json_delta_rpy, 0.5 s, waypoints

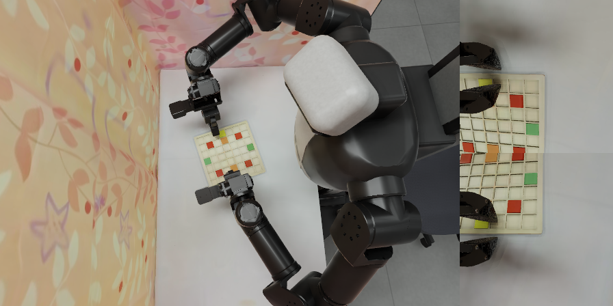R 322 -175 16, -4 22 -97, 22 -95 -23, 24. L 274 31 16, 6 -21 -98, 22 -95 22, 23. Camera 296 221 1175, -2 -25 -97, -100 10 0

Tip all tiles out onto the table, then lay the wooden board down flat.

{"right": {"position": {"x": -0.9, "y": -0.4, "z": -4.5}, "rotation": {"roll": 0.0, "pitch": 0.4, "yaw": -0.1}, "grip": 0.04}, "left": {"position": {"x": -0.5, "y": -0.7, "z": -3.2}, "rotation": {"roll": -0.2, "pitch": 0.4, "yaw": -0.3}, "grip": 0.04}}
